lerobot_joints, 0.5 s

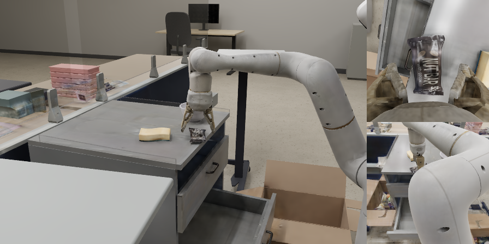R joints 35 28 -6 55 0 93 -77, 670 7 31, 4 1 -100, 96 29 4, 103. Camera 293 1282 520, 31 -90 -32, -95 -32 -1
{"j1.pos": 34.6, "j2.pos": 28.5, "j3.pos": -5.6, "j4.pos": 55.2, "j5.pos": 0.5, "j6.pos": 93.3, "j7.pos": -77.1, "grip.pos": 59}

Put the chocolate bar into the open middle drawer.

{"j1.pos": 35.8, "j2.pos": 29.6, "j3.pos": -8.4, "j4.pos": 56.7, "j5.pos": 2.4, "j6.pos": 92.4, "j7.pos": -78.1, "grip.pos": 59}
